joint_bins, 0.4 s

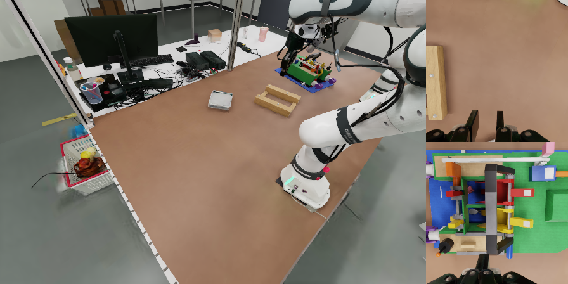R joints -19 -7 22 -124 1 115 -79, 502 -493 292, -2 -1 -100, 99 -13 -2, 0. L joints -25 -33 -4 -138 -2 106 140, 336 348 353, 0 0 -100, -23 97 0, 24. Camera -50 1170 752, 47 -48 -74, -66 -75 7

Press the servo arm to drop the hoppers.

127 121 124 121 130 130 122 1 128 128 128 128 128 128 128 69
